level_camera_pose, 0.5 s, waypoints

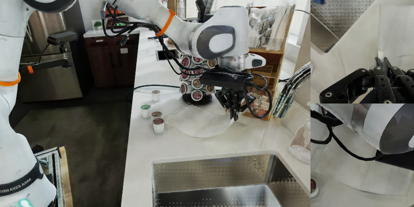R 240 403 599, 9 99 -7, -70 11 70, 8. Camera 493, -3 49 87, 100 7 0
R560601400509599493430511570008

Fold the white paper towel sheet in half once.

R548582407536588469433548557000
